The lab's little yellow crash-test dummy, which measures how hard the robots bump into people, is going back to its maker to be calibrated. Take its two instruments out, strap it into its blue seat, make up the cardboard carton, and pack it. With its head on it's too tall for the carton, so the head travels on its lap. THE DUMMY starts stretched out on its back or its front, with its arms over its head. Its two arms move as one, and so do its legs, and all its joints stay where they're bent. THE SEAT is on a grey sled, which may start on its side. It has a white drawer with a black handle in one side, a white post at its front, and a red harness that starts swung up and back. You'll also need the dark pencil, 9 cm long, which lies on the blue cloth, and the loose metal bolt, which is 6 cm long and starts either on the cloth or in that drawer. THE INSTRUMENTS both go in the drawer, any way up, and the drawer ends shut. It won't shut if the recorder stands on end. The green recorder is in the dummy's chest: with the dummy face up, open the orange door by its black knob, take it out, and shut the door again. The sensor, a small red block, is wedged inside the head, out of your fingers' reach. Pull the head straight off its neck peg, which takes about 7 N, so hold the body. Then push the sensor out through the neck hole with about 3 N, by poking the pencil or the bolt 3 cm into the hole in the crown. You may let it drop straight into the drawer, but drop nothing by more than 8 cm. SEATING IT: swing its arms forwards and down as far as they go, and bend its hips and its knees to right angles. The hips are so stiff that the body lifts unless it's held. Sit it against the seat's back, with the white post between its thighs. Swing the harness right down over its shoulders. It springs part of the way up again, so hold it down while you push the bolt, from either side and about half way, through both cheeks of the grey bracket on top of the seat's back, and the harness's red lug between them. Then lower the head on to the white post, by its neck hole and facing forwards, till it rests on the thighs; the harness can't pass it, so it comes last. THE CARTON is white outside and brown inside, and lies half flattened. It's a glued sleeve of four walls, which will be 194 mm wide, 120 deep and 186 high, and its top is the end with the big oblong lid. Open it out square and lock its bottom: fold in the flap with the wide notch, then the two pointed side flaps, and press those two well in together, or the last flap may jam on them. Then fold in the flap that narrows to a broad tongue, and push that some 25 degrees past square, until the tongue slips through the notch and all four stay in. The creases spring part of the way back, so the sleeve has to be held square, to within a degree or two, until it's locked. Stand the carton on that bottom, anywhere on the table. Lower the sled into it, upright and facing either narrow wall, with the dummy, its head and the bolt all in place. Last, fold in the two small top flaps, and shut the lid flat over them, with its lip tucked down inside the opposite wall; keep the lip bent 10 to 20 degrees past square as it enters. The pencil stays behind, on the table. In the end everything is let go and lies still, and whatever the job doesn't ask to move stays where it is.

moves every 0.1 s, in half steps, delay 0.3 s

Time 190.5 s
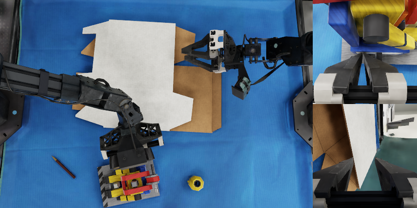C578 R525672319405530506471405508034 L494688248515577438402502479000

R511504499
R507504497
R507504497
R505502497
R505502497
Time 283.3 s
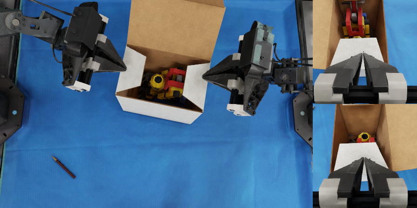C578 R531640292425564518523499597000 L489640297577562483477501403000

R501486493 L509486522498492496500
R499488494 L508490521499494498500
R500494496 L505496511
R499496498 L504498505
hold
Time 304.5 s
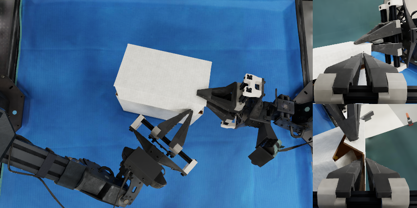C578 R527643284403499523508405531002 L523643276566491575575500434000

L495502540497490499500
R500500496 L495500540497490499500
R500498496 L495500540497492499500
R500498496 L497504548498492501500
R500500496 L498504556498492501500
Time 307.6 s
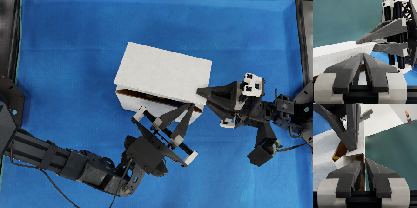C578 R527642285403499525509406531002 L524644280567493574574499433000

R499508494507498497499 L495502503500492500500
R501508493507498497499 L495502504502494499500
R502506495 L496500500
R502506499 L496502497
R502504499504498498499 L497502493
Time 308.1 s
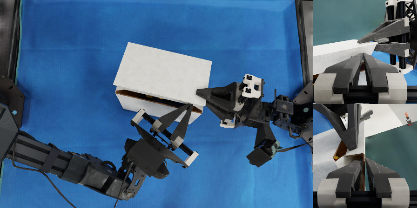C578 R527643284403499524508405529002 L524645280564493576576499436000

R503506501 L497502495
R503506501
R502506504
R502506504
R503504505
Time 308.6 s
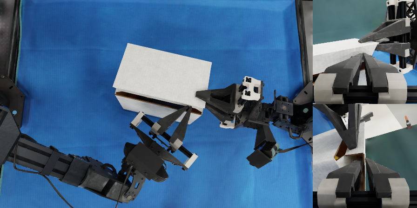C578 R526643283403499523507404527002 L523645279563492577577499436000

R503502505
R501504502
R502502504
R501506502504502498499 L499502498
R501508502506502499499 L498502496
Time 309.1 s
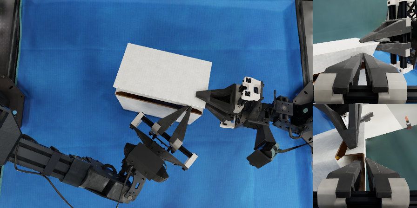C578 R527643283403499523507404526002 L523645279563492577578500437000

R501512502510502497499 L500506496
R500510500512502497499 L500506496
R499512498513502496499 L500508496
R499514498513502496499 L499504494
R500514500513502496499 L500504496
R500514500513500496499 L502504499
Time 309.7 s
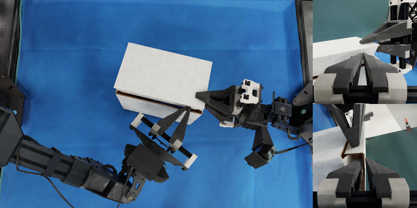C578 R527645283403499523505402519002 L523647278563492578578501437000

R501514502510500497499
R499512503507500497499 L500506500
R500512504505502496499 L501504502
R501512506504502494499 L501504502
R501512506502502495499
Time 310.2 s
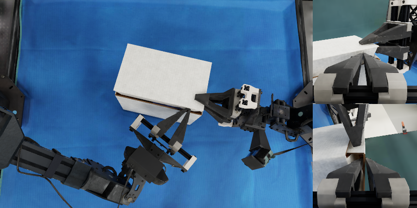C578 R526646282403497523506401512003 L523647278563492577578501437000

R502512504502502495499 L502504504
R501512506502502495499
R501512506502502495499
R501512506502502495499 L500498504
R502512504
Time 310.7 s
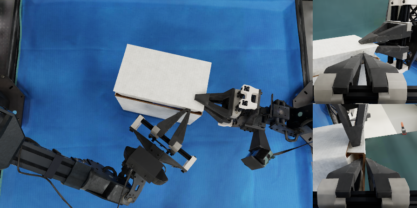C578 R526646282403497523506401512003 L523647277563492577577500437000

R502512504502502495499
R501514506502502495499
R500512504
R501512506
R500512504
R500512504
R500512504502502495499
R500512504502502495499
R501512506
R502512504
R502512504
R500508504 L490486483495500503500
R499504503501502497499 L480474463492500506500
R499506503 L466462467482500513500
R500504504 L457454472472504520500
R500506504 L456454481467506525500
R500504504 L455460489466508525500
R500506504 L477482511477508518500
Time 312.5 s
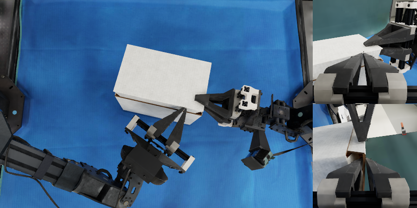C578 R526646282403497523505401511003 L518643277561505579580500439000

R500506504 L497500539488506508500
R499506507 L507512537498504505500
R500506509 L505528515
R499506507 L503542488501506502500
R499506507 L502536477501508502500
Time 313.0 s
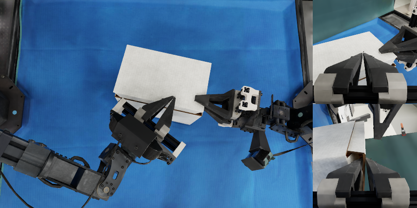C578 R526646282403497522505401510003 L514639286559524577579499439000

R501506506 L503526474504508503500
R501504506499502498514 L503516474504508503500
R501502506497502499510 L503514474504506503500
R500498509497502499506 L501514475502506504500
R500500509 L501512475501506502500
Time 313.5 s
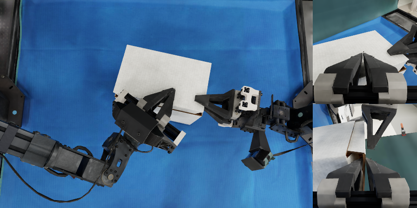C578 R526646282403497522505401510005 L514642287560524577579498439000

R520502504 L502508477501506502500
R540504501 L500506482
R555502498 L500504491
R560498504497506504500 L500504496
R564480504497508504500 L501508502
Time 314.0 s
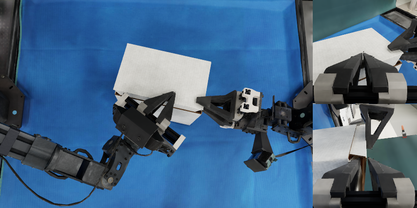C578 R529647279402499520503401510011 L514643285561524576578499437000

R571462504498508505500 L500516500
R550464507495508504500 L501516502
R527482514495508503500 L501522502
R509494522496508500500 L499524503
R503496521496508500500 L498530501
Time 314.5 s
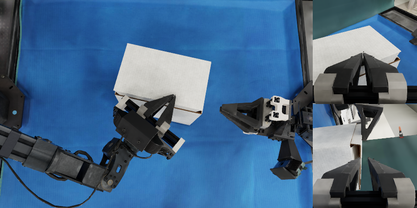C578 R542643275402497519504401509011 L515645284561523575578500437000

R501496520496508502500 L499530503
R501498520498508501500 L500522500
R501496520496508502500 L499512503
R501498515498506501500 L499512503
R501498511 L497512504
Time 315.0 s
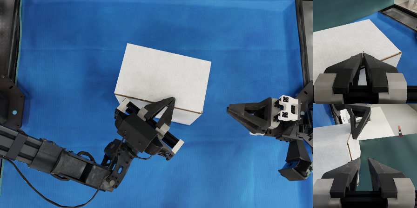C578 R543642276402498520504401510011 L515649284562523575577499437000

R499496507 L496486502
L496462502
L488450488
L483444479
L481448474
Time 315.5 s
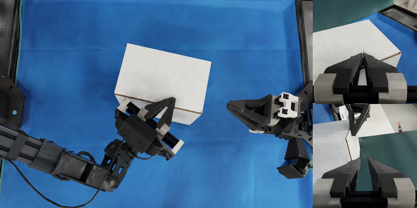C578 R543642278403498523505401511011 L514648284561524575577502437000

L488462479
L491464486
L490464489
L490464489
L491468486
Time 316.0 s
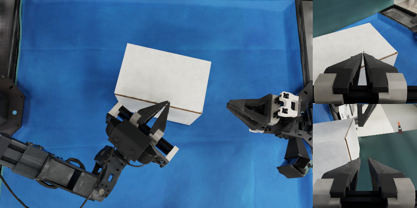C578 R543642278403498522505401511011 L511643280561524575577502436000

L494468487
L495468489
L493468490
L494470492
L497474495
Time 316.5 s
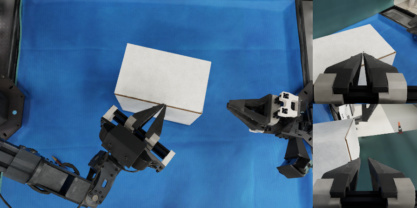C578 R543642278403498522505401511011 L509639278561524575578502437000

L501478497
L502480499
L502480499
L502482499
L502482499
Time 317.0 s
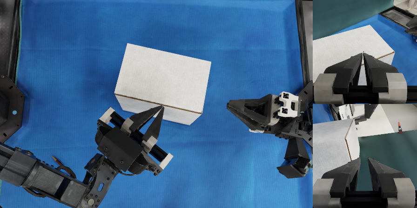C578 R543642278403498522505401511011 L508638277561524576578502437000

L502486499
L500492500
L500496500
hold
hold
hold
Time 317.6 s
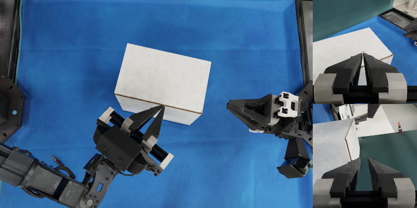C578 R543642278403498522505401511011 L508636277561524575578500437000

R500482500500500500513 L495488494500500500514
R502468499500500500513 L489478486500500500513
R500456500500500500521 L484470481499500498522
R500454500500500500515 L485468478499500498513
R499454498500500500521 L484470481500500500519
R500456500499500498514 L485470483500500500513
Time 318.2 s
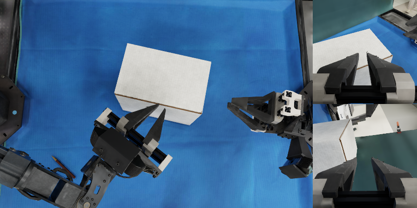C578 R543637278403497522505401511029 L507633275561524576578500437017

R499474498499500498508 L489476486500500500520
R499488498 L490482489500500500514
L494486492500500500508
L494488492
R498500496 L495490494
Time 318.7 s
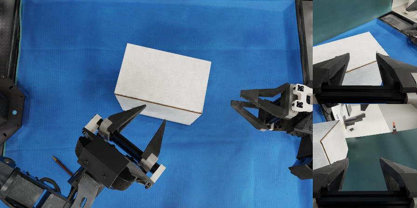C578 R544630278403497523506401512050 L504627271561524576578500437048

R496500497 L496494497
R496500497 L499498498
R498504496
R499502498
hold
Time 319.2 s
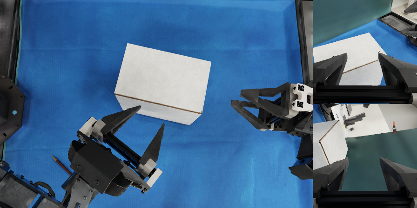C578 R543629278403497523506401512050 L503625270561524576578499437049

hold
hold
hold
hold
hold
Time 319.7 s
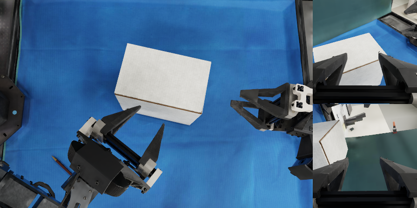C578 R543630278403498523505401511050 L503625270561524576578499437049

hold
hold
hold
hold
hold
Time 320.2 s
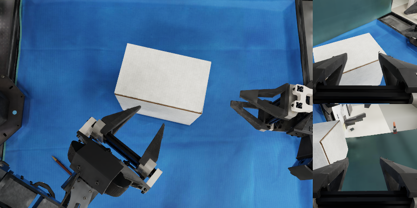C578 R543630278403498523505401511050 L503625270561524576578499437049

hold
hold
hold
hold
hold
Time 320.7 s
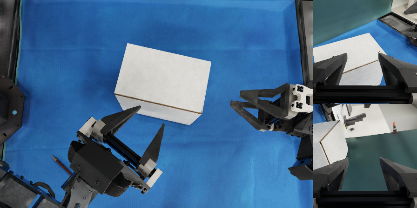C578 R543630278403498523505401511050 L503625270561524576578499437049

done
